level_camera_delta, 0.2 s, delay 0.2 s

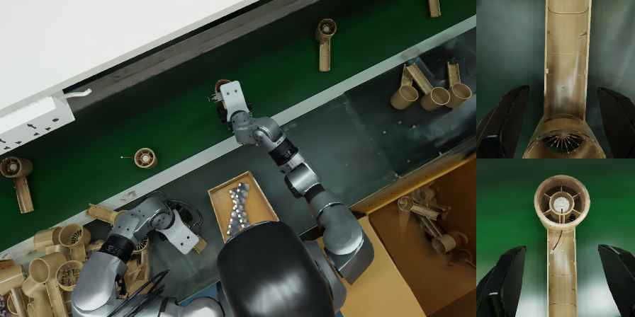R -15 747 344, -23 67 70, 95 0 31, 56. L -144 787 4, 19 96 -19, -70 0 -72, 54. Camera 819, 1 97 24, 100 -1 0

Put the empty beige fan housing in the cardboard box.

R500500500500500500501 L499502499500499501460
